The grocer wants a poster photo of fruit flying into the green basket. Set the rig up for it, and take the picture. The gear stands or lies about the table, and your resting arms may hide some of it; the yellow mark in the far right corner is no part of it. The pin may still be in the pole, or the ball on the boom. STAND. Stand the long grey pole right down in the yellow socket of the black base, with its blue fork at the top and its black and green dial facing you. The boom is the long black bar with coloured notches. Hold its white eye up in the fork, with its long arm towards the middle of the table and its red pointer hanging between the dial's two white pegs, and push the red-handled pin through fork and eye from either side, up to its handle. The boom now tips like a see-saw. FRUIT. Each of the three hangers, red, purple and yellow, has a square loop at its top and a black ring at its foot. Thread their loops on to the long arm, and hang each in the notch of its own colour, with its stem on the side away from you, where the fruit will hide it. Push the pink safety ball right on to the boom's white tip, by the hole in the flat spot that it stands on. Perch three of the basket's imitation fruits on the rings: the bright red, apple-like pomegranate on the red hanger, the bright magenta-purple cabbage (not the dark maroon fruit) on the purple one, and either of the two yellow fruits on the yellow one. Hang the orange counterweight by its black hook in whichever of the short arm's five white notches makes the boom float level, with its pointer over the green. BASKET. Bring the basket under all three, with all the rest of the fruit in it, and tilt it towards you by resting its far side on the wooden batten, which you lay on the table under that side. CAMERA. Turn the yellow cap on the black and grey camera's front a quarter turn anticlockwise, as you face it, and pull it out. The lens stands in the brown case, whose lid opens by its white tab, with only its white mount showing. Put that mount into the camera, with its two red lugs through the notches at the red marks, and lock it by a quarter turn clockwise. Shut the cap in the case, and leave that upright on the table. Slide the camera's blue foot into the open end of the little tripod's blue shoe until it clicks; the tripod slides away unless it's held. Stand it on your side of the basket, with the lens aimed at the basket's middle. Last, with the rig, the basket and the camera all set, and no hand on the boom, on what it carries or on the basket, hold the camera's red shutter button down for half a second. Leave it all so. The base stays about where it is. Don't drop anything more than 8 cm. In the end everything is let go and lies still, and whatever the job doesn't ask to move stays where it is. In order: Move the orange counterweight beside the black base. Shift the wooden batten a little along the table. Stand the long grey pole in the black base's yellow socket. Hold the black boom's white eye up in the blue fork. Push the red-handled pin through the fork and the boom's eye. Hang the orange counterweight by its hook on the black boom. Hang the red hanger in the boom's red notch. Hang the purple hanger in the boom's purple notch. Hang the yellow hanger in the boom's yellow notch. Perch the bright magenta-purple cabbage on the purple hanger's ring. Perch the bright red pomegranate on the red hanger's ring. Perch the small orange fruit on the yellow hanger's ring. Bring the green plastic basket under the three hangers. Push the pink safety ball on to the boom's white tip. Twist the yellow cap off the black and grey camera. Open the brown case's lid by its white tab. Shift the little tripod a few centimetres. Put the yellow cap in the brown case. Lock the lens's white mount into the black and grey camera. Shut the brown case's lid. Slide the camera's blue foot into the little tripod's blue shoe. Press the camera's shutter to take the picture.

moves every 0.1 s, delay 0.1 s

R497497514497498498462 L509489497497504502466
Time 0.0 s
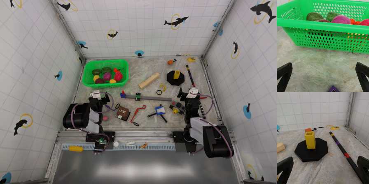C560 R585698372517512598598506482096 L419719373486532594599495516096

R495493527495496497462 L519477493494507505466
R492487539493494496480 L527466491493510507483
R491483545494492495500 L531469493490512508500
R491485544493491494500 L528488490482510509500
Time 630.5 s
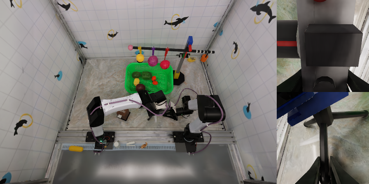C560 R541729336411546503519532593013 L521702331527596509524503403040

L488502486495501505490
L488502486495501505490
L488502486495501505490
L488502486495501505490
L488502487495501505490
L488502487495501505490
L488502488496501505490
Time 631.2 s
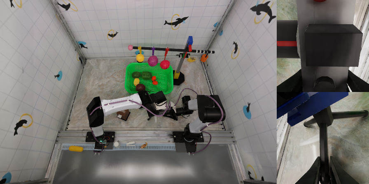C560 R541729336411546503519533593013 L521702330527596509523502403040

L488501488496501505490
L487502488496501505490
L487502489496501505490
L487502489496501505490
L487502489496501505490
L487502489495501505490
L487502490496500504490
L487502491496500504490
L487501491496500504490
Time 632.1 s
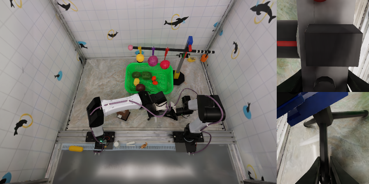C560 R541729336411546503519533593013 L521702329527596508522502403040

L488501493496500504490
L489501494497500504490
L489502495497500504490
L491502497498499504490
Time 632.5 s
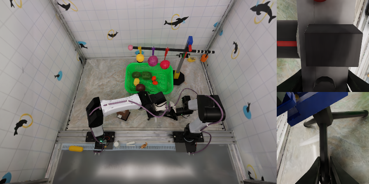C560 R541729336411546503520533592013 L520702328527596506522500402040

L492502499499499504490
R501502499 L502496506
R501503499 L502496506
R501502499 L502496506
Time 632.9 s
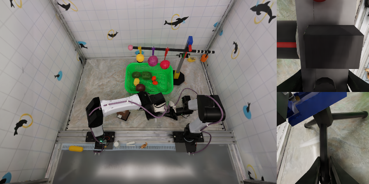C560 R541728336410544503519533592013 L517703326523597502521497402040

R501502499 L503496506503499499490
R501502499 L503497506503499499490
R501502499 L504497506503499499490
R501502499 L504497507503499498490
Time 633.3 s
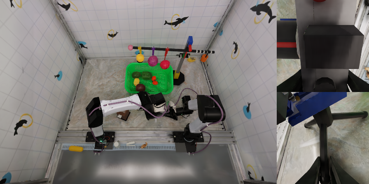C560 R541728336410544503519533592013 L517703326522598502521497402040

R501502499 L505497507503499498490
R501502499 L506497506503499498490
R501502499 L506497506503499497490
R501502499 L506497506503499497490
